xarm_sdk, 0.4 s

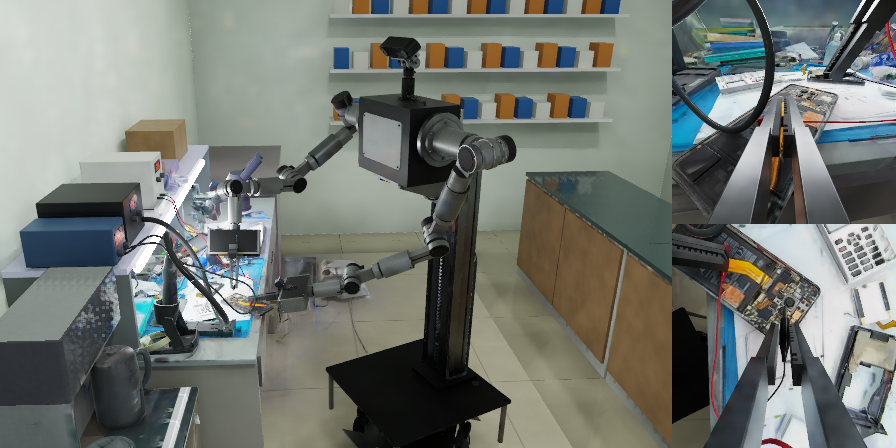R 631 -116 47, 19 37 -91, 89 -45 1, 9. L 605 -26 33, 83 -53 -17, -53 -85 0, 2. Base. Camera 1133 1515 861, -44 -83 -34, -88 47 0
right.set_servo_cartesian([631.2, -116.1, 46.5, 179.5, -24.9, 63.7])
right.set_gripper_position(79)
left.set_servo_cartesian([604.7, -25.9, 33.0, 178.7, -80.3, -31.0])
left.set_gripper_position(23)
base.move(0.0, 0.0, 0.0)

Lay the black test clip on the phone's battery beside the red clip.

right.set_servo_cartesian([632.2, -55.6, 51.5, 179.5, -28.0, 64.3])
right.set_gripper_position(46)
left.set_servo_cartesian([604.6, -26.0, 33.2, 178.6, -80.3, -30.8])
left.set_gripper_position(25)
base.move(-0.2, 0.0, 0.0)
